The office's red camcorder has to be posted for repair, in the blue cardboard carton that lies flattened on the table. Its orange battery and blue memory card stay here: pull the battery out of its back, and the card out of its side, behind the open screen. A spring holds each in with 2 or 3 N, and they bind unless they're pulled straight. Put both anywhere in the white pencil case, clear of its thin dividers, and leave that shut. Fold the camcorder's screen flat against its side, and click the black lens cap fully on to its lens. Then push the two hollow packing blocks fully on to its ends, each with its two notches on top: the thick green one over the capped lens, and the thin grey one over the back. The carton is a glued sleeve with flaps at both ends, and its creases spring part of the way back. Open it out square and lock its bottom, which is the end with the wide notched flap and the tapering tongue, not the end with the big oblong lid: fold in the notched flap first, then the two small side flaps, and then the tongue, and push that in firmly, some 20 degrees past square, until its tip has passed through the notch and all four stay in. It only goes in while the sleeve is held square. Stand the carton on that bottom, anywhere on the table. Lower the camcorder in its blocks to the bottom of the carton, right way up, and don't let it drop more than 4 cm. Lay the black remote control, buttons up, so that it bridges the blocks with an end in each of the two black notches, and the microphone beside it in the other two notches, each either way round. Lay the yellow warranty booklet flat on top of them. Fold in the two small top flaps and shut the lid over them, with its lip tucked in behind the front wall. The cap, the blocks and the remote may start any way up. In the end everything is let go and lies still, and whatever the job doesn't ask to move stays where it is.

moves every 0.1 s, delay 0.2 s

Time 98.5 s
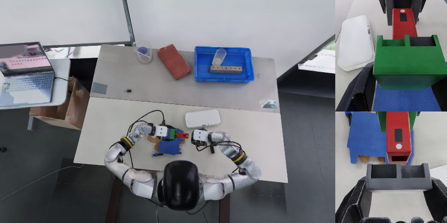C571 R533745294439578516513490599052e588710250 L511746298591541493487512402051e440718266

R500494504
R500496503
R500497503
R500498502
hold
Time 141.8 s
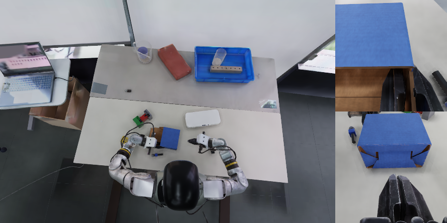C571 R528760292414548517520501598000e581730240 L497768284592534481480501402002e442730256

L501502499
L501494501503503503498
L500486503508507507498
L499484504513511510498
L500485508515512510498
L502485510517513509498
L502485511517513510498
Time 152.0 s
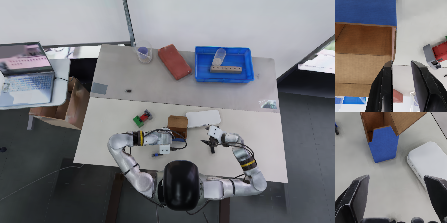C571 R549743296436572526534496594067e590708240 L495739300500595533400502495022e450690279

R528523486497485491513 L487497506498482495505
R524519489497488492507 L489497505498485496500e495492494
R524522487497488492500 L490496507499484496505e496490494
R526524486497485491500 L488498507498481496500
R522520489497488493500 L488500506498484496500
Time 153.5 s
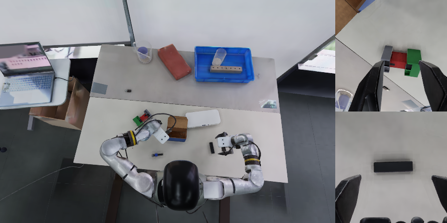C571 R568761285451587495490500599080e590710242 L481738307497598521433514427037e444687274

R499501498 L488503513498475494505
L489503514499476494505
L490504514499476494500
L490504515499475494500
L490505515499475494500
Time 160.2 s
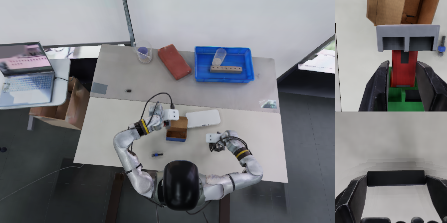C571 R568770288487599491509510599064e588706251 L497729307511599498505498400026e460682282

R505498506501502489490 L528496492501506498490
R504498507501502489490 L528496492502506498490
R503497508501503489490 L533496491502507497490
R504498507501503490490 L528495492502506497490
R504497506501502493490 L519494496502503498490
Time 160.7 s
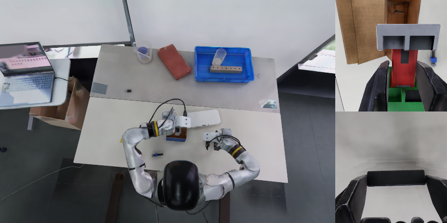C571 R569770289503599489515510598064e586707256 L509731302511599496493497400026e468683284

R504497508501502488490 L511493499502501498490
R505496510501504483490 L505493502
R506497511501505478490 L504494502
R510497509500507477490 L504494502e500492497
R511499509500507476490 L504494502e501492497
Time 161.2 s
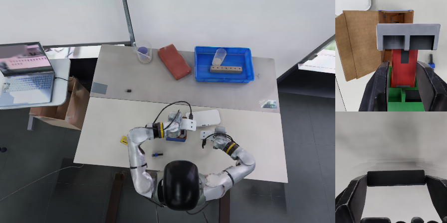C571 R570770291521597486521509597064e582709263 L513731300511599496490497401026e472682285

R511500510501507476490 L502496501
R509499508501504483490e480496519
R509500507502503487490e484495515
R507502505501503490490
R504506505500503490490
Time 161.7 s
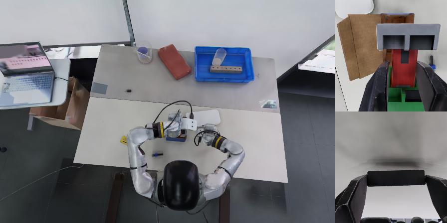C571 R573770293545587482530504595064e573711272 L514729301513599497490499401026e472681284

R504503508501503490490
R504502506501501493490
R503502504501499496490
R502502503501497499519
R502501503500497499519
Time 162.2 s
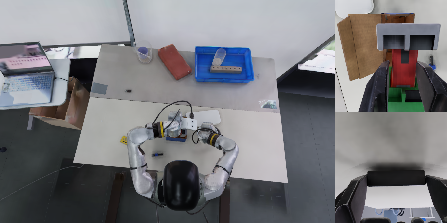C571 R574772294553582478536502593064e568712275 L514729301513599497490499401026e472681284

R501501502500498499516
R500497505
R500497506
R500498505
R500499503
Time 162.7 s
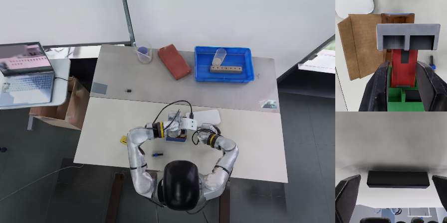C571 R575772294554581479534502594081e568712275 L514729301513599497490499401026e472681284

R499499502
hold
hold
hold
hold
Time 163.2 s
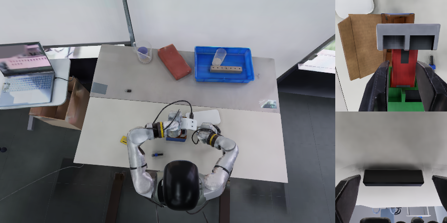C571 R575772295554582479534501594081e570712274 L514729301513599497490499401026e471682284

R501499499503500508500 L505503501497500492490
R502498498506500516500 L511507503494500484490
R500498498508501522500 L510510502495500486490
R495498500508500524500 L508511500498501492490
R493497502509500525500 L500507499
R494496502509500525500 L493504498
R493496502509499526500 L496504498499501502490
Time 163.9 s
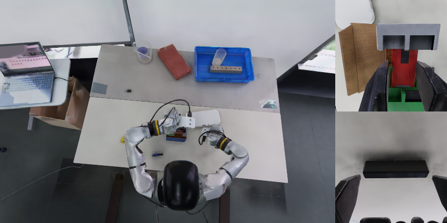C571 R577771293531594487536501593081e580709265 L515733302525596493491495401026e469686285

R493494504510499526500 L501507498498502505490
R495493505510500525500 L503510499497501507490
R494492505511500525500 L502509501498500507490
R496492505511501525500 L504511500498500507490
R495492505510500525500 L505512500498500507490
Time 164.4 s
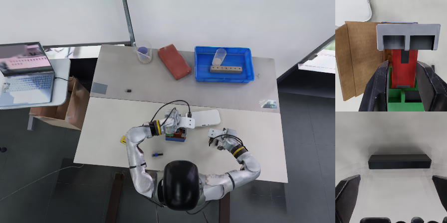C571 R577771292498600499537501593081e588706253 L515736302520598491490492401026e471687286

R496492506508500518500 L504509500498500505490
R498492505508501517500 L501506502
R500493503508502519500 L499505504
R502493502509502521500 L500507501502501500490
R502491504510502521500 L500509498503501500490
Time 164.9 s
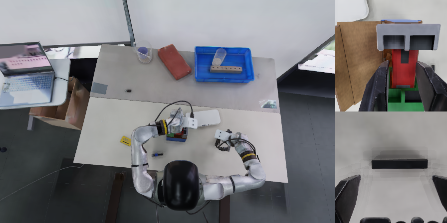C571 R576770292470595510537502593081e590705246 L516739302514598489491490401026e475688287

R501491504508502517500 L500509496503501500490
R500492504507502516500 L501507496503500499490
R502492503507502516500 L501508496503500499490
R502493501507502516500 L501507495
R504493502505502510500 L501505496
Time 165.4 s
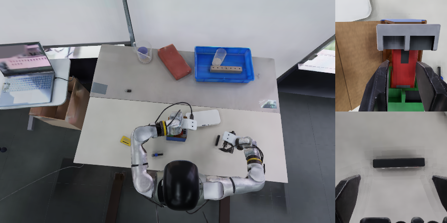C571 R576769292448583519537502593081e590708243 L516743302514599494491496401026e474690287

R504494503503502504500 L501502497
R503496502502502502500 L501501498
R501496502502502502500 L501501497
R501496502 L501501497
R502497501 L501501497
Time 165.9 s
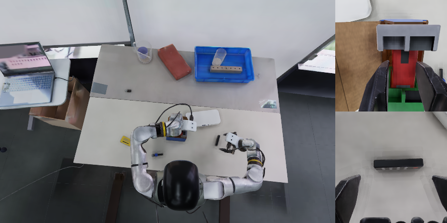C571 R577768292441578523537501593081e589711243 L516744302514599496491497400026e474691287

R502498500 L501501498
R502498500
hold
hold
hold
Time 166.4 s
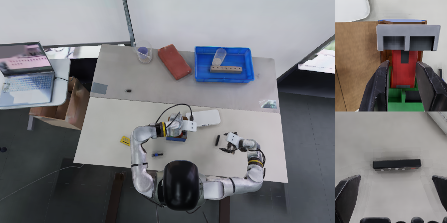C571 R577767292441577525539501592081e589711243 L516744301514599495491496401026e474692287

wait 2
R493506503499498500500 L500507499502500500490
R488511506500497500500 L500512499
R489512505499497499500 L500511499503500500490
R492513501 L501510500
R493511501 L500511500
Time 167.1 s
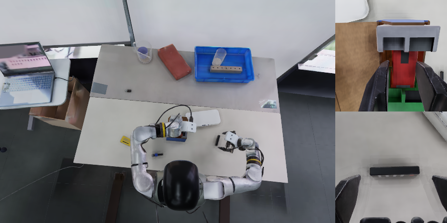C571 R574769294440576523537500593081e589713244 L516747301515599496491497400026e473694287

R492511501 L500511500
R495508501 L500507501
R497504501 L500506501
R498502501 L500507501
R498502500 L500508501
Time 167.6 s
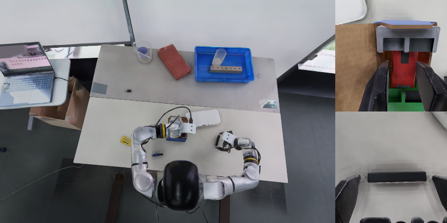C571 R573772295440577523537501593081e588715245 L516751301515599497491498400026e473697288

R498502500 L499509501
R498502500 L499508501
R499501500500499500460 L499505501
R499501500500500500460 L499502501
R499501500500500500460
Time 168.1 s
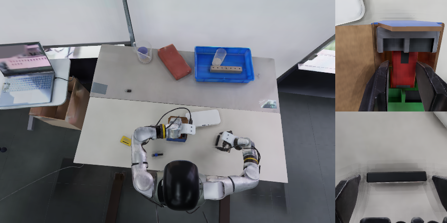C571 R573772295441577523537501593068e588715245 L517754301515599497491498400026e473699288

R499500500500500500460
R500501499500500500460
R500501499500500500460
L499500500500500500514
L500500500500500500505
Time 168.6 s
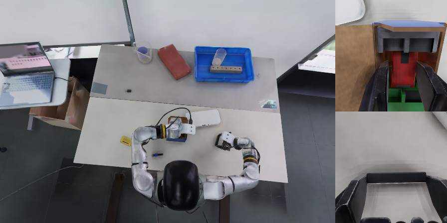C571 R572772295440577523536501593063e588715246 L516754301515599497491499400026e473699288

hold
hold
hold
hold
hold
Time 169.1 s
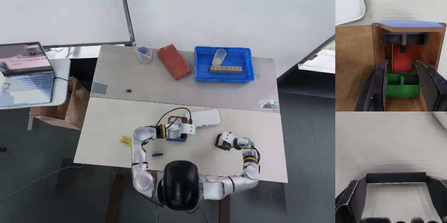C571 R572772295440577523536500593063e588714246 L516754301515599497490499400030e473698288

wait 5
R501497500496503494490 L500492500
R501494501492505488490 L500483500
R499494501489506484490 L499475499
R498494504490506483490 L499473496
R499497503490507482490 L497472492498499499500
R501497502490507482490 L496471489497499498500
R502498502491507482490 L492480482497498497500
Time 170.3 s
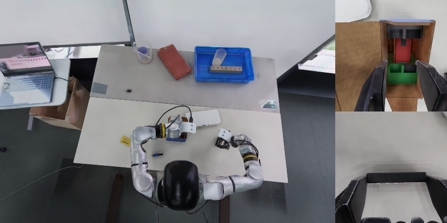C571 R573771295460591515546506589063e589708247 L516745301515599499491500400030e472694287

R503497503491507481490 L488490477497498496500
R502498503490507481490 L486502471496498495500
R502498502490507481490 L483508469496497494500e474517495
R504498502490507481490 L482512469497497495500e473518493
R505498502490507481490 L481512467497497495500
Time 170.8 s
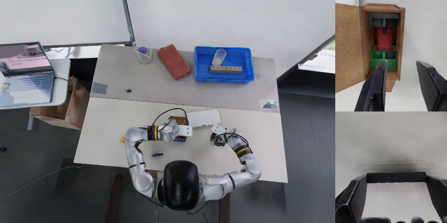C571 R573771296486599502556507582063e586707255 L510742293520598496496497400030e464695286

R504499503491507481490 L481514467497498496500
R506499503491508481490 L479515470498497496500
R505501504491507481490 L477517475499497497500
R506504502490508480490 L476519477500497498500e469502478
R508503501494506486490 L479518482501497499500e472496478
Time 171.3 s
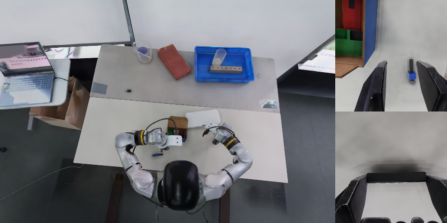C571 R573772296510598485565505575063e580709265 L499750281525597496503495400030e452702281

R508503500498502492490 L481518483500498500500
R506502500500499497490 L486517485499499499500
R504502500 L491511491
R504502500500499498519 L493508493500499500500
R503502500500499498519 L493508493e494494493
